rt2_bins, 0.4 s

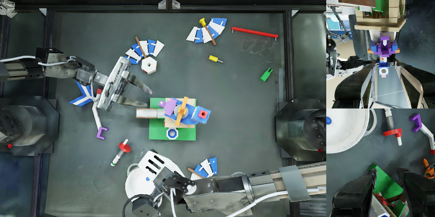R -83 47 113, 19 50 -84, 58 64 51, 28. L 79 51 169, -37 -93 -3, 93 -37 0, 28. Camera 2 -4 694, 9 2 -100, 1 -100 -2

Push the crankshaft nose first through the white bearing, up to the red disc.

0 134 142 120 121 121 137 139 128 128 128 128 128 128 135
